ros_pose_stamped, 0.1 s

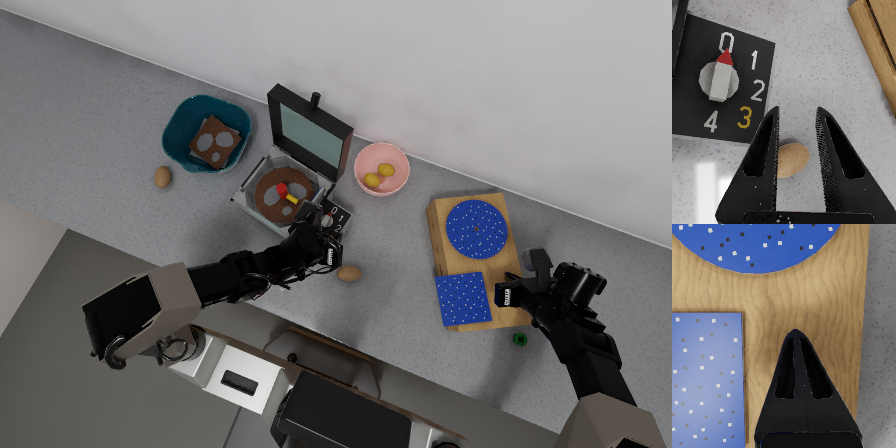R 417 -294 137, 46 24 -85, 48 -88 1, 0. L 349 101 170, 67 -32 -67, -5 -92 40, 24. Camera 204 38 907, 22 9 -97, 38 -92 0
right_pose: {position: {x: 0.4173, y: -0.2936, z: 0.1368}, orientation: {x: -0.933, y: -0.240, z: -0.262, w: 0.062}}
right_gripper: {position: 0.0000}
left_pose: {position: {x: 0.3490, y: 0.1014, z: 0.1703}, orientation: {x: 0.911, y: 0.052, z: 0.358, w: 0.198}}
left_gripper: {position: 0.0244}

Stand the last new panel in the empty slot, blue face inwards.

right_pose: {position: {x: 0.4351, y: -0.2966, z: 0.1358}, orientation: {x: -0.934, y: -0.232, z: -0.265, w: 0.059}}
left_pose: {position: {x: 0.3384, y: 0.0733, z: 0.1585}, orientation: {x: 0.902, y: 0.069, z: 0.355, w: 0.235}}
left_gripper: {position: 0.0257}
